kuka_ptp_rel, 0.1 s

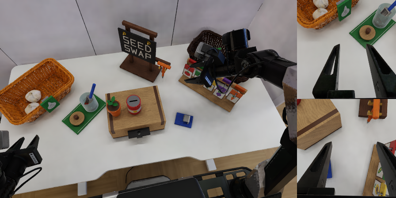R joints 3 110 -76 23 37 -43, 401 -214 210, 43 62 -66, 83 -55 3, 66. L joints 1 64 -22 -8 0 -1, 254 328 214, 85 -1 -53, -1 -100 1, 39. Camera 45 7 757, 46 -9 -89, -18 -98 0

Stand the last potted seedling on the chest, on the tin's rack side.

R: PTP_REL {A1 -1.43, A2 0.82, A3 -1.30, A4 1.10, A5 0.97, A6 -1.24}
R: GRIP(66.4)
L: GRIP(39.8)
